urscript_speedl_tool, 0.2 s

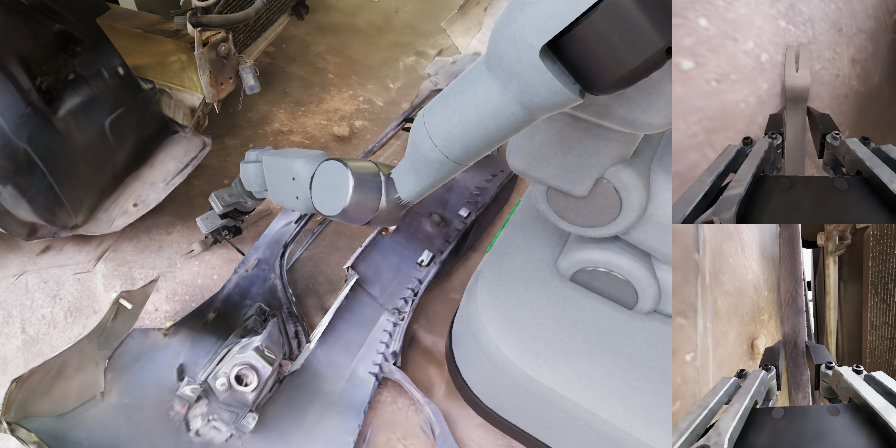R 178 818 1026, -96 15 24, -13 -99 11, 23. L -303 938 740, -54 84 7, -57 -42 70, 22. Camera 954, 0 76 64, 100 0 0

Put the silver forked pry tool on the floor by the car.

speedl(in_tool([0.000, -0.003, 0.000, 0.00, 0.00, 0.00]), a=5) # right
rq_move(255) # right
speedl(in_tool([0.006, 0.014, 0.001, -0.06, 0.01, -0.03]), a=5) # left
rq_move(255) # left
